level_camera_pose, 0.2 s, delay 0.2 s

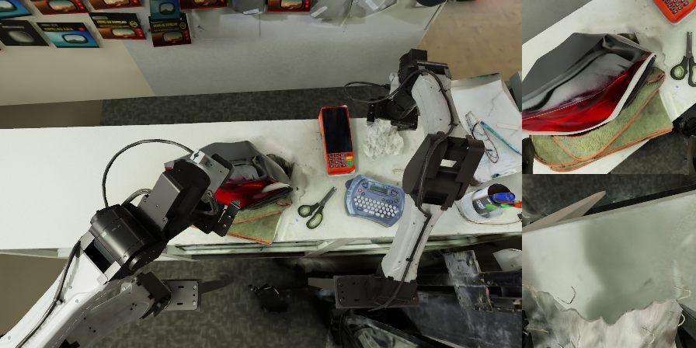R 347 836 421, -4 100 1, 98 4 -20, 88. L -101 608 160, 33 80 50, 83 1 -55, 98. Camera 890, -1 95 31, 100 1 0
R587709355496600501598504480088 L475652290533580550583501445098

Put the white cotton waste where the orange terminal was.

R589709353496600501600504498077
